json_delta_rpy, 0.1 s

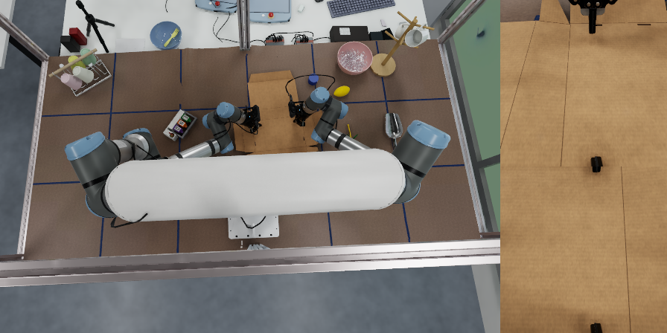R 489 -262 30, -2 26 -97, 100 6 0, 0. L 480 -59 17, 3 -57 -82, -100 -5 0, 0. Camera -148 13 1628, 24 0 -97, -5 -100 -1

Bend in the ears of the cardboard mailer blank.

{"right": {"position": {"x": 4.5, "y": -8.1, "z": 8.8}, "rotation": {"roll": 1.1, "pitch": 0.1, "yaw": 0.0}}}
